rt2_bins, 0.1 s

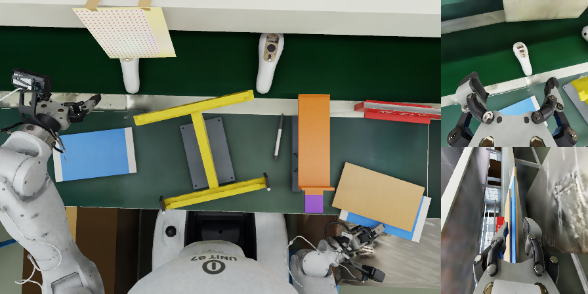R 81 -485 2, 38 -91 -17, -24 8 -97, 30. L 459 350 214, 80 -21 -56, -25 -97 1, 120. Camera 298 -12 962, 3 1 -100, 0 -100 -1

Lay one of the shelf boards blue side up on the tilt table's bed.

0 128 129 128 127 128 128 255 128 128 128 128 128 128 0
